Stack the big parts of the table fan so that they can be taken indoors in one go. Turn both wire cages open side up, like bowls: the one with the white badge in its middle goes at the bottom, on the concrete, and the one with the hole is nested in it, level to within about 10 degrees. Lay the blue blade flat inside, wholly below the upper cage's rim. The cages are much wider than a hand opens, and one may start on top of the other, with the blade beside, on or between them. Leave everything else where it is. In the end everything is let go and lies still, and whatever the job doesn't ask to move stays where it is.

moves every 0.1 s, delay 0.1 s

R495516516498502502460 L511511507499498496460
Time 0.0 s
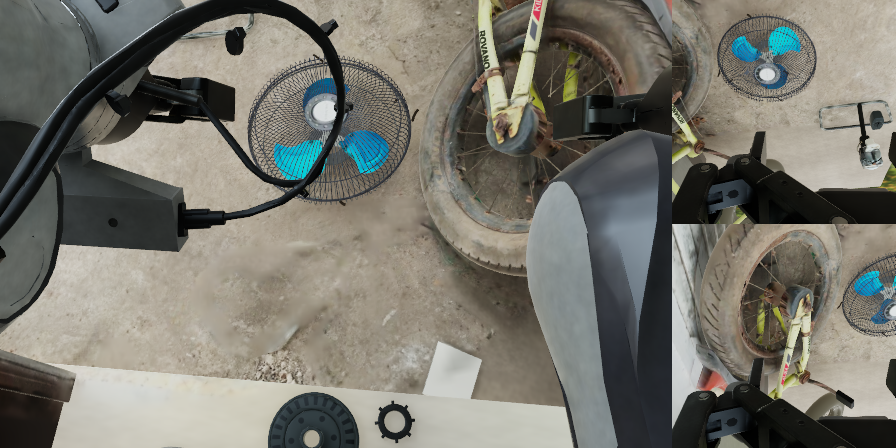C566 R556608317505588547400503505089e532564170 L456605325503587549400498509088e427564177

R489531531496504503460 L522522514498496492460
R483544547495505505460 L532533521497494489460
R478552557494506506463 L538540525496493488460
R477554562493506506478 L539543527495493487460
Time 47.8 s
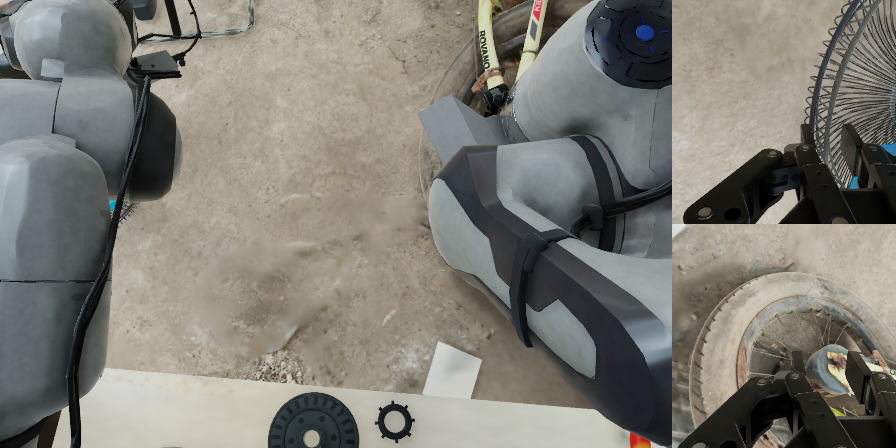C566 R540654335498596529459473587036e547540211 L382728407482597482430475433026e430607319

L506432485500500500524
L505420471498499500540
L505415459497500500540
L505420454496501499539
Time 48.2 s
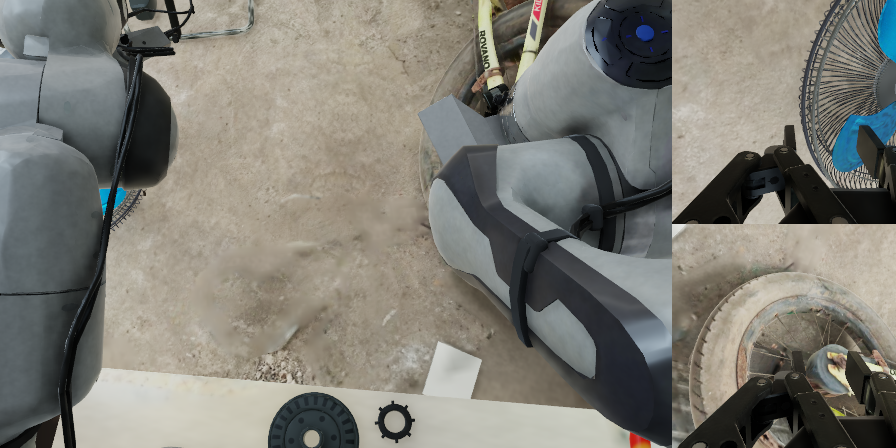C566 R540654335498596529459473587036e547540211 L383710408482597485432477431061e432595316

L505428453496502499528
L503446458495503500516
L502462464495503501500
L501478472495504501500
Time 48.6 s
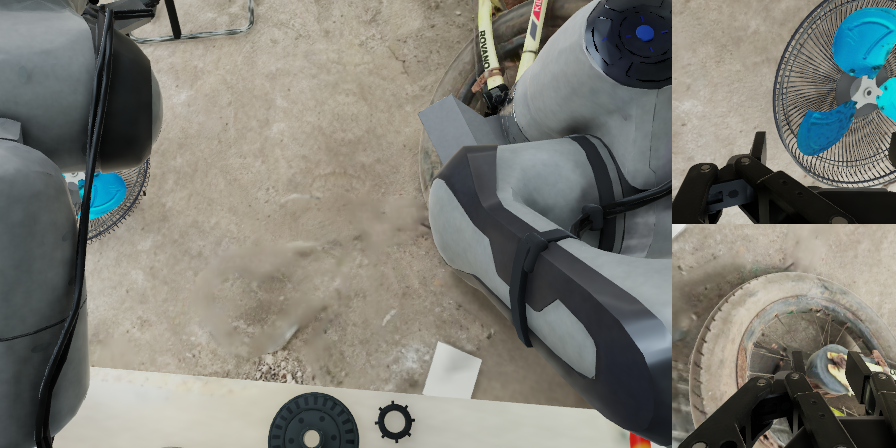C566 R540654335498596529459473587036e547540211 L384692401484598485433478429088e435580310

L499489478496504501500
L498494482496504502500
L497495485496504502500
L497493487497504502500
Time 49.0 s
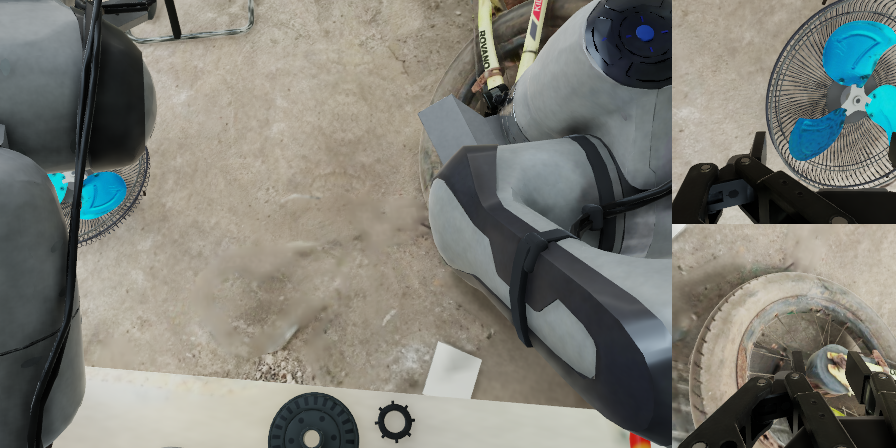C566 R540654335498596529459473587036e547540211 L385691398485598484433478429088e436576308

L497492489497504502500
L498492490497504502500
L499493492498503501500
L500496494
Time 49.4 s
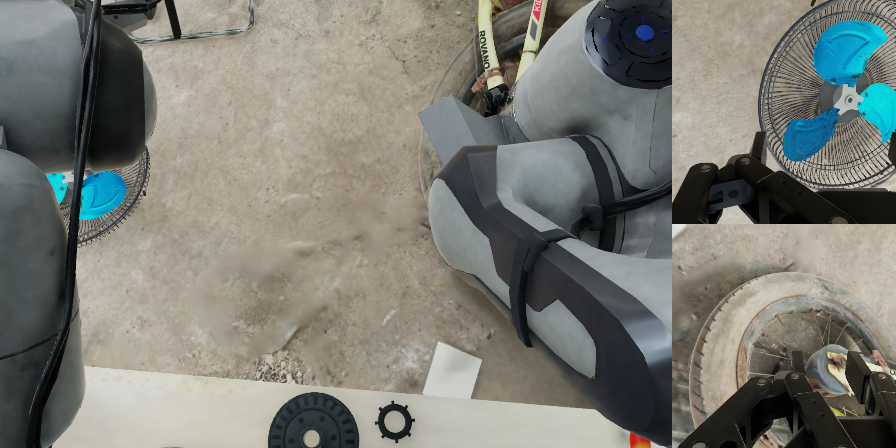C566 R540654335498596529459473587036e547540211 L384690396482597482431475433088e436575307

L500498497
hold
hold
L499502501
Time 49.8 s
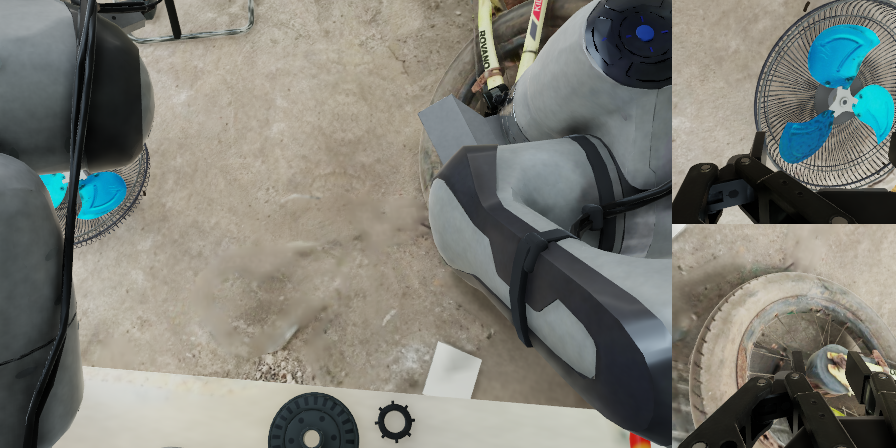C566 R540654335498596529459473587036e547540211 L384689395483597482430475433088e436574306

L500502502
L500502502
L500501502
L500501502
L500501502
L500501502
L500501502
L500501502
L499501502
L499501502
L499501502
L500501502
L500501502
L500501502
L500501502
L500501502
L500500502
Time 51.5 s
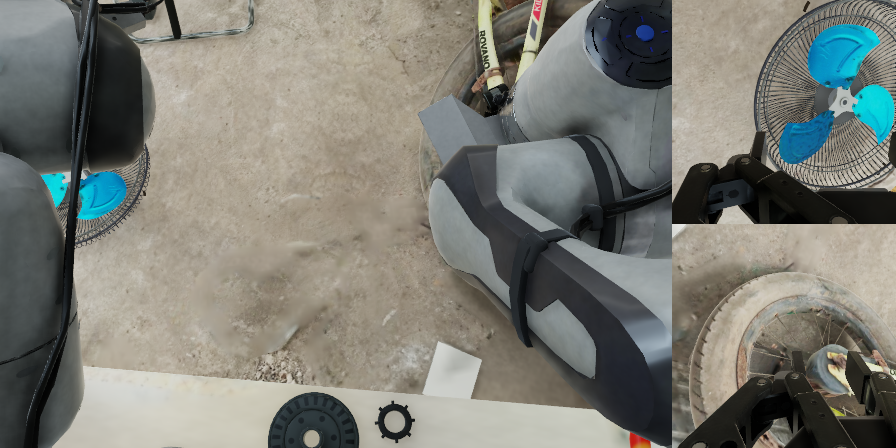C566 R540654335498596529459473587036e547540211 L384689395482597482430475433088e436574306

done
